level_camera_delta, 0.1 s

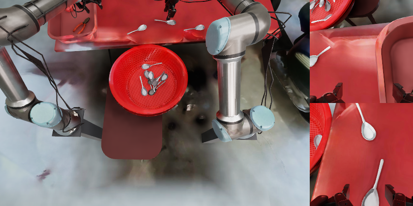R 65 879 873, -25 97 -5, -19 0 98, 66. L -378 826 862, 29 96 0, -96 28 -4, 88. Camera 977, -1 95 30, 100 1 0

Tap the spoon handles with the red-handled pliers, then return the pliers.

R403521488500476500501 L385499484529539515500
